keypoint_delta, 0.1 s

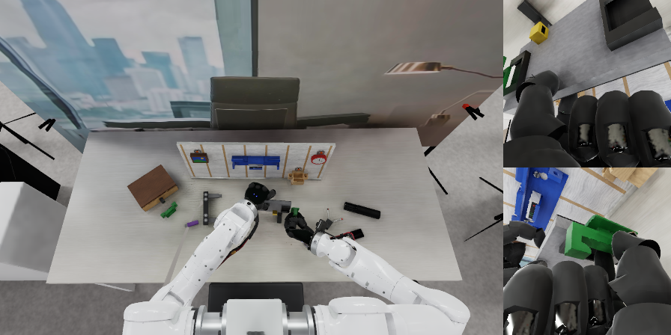R 147 1135 365, 7 49 87, 99 3 -10, 8, tips -10 -139 188, -4 -152 185, -19 -118 105, -9 -115 98, 5 -116 88. L 50 1085 404, 50 87 -4, 9 -1 100, 12, tips -12 145 196, -9 160 188, -13 122 113, 1 121 103, 13 122 90. Camera 1233, -1 89 45, 100 2 0

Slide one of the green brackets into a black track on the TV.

R497500501509501500493500501t500500500 L500500500499500488501500512i500500500r500500500l500500500
